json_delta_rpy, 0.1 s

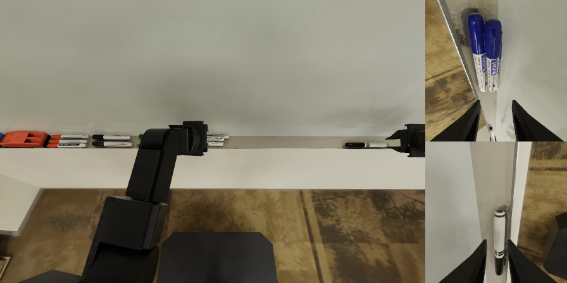R 541 -593 49, 41 6 -91, -91 1 -41, 25. L 544 50 78, 50 -39 -77, 84 0 55, 39. Base. Camera 218 26 622, 50 0 -87, 0 -100 0

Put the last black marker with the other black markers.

{"right": {"grip": 0.24}, "left": {"position": {"x": 2.7, "y": -0.4, "z": -0.8}, "grip": 0.38}}
